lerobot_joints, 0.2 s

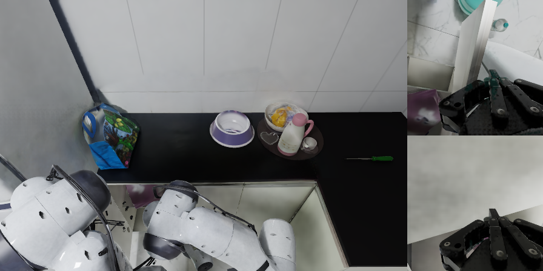R joints 65 59 -12 -136 -136 115 108, 400 -4 158, 89 7 -46, -46 -4 -89, 0. L joints 3 6 39 -162 17 173 12, 298 478 346, 3 16 -99, -17 97 16, 0. Camera -137 21 1389, 66 -12 -74, -18 -98 0
{"right_j1.pos": 65.1, "right_j2.pos": 59.2, "right_j3.pos": -12.2, "right_j4.pos": -136.1, "right_j5.pos": -135.6, "right_j6.pos": 115.1, "right_j7.pos": 107.7, "right_grip.pos": 0, "left_j1.pos": 2.5, "left_j2.pos": 5.5, "left_j3.pos": 38.7, "left_j4.pos": -161.8, "left_j5.pos": 17.1, "left_j6.pos": 173.3, "left_j7.pos": 12.0, "left_grip.pos": 0}

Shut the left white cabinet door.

{"right_j1.pos": 65.2, "right_j2.pos": 59.4, "right_j3.pos": -12.1, "right_j4.pos": -136.0, "right_j5.pos": -135.3, "right_j6.pos": 114.7, "right_j7.pos": 107.6, "right_grip.pos": 46, "left_j1.pos": 1.0, "left_j2.pos": 5.1, "left_j3.pos": 40.0, "left_j4.pos": -162.3, "left_j5.pos": 19.1, "left_j6.pos": 173.3, "left_j7.pos": 9.9, "left_grip.pos": 0}
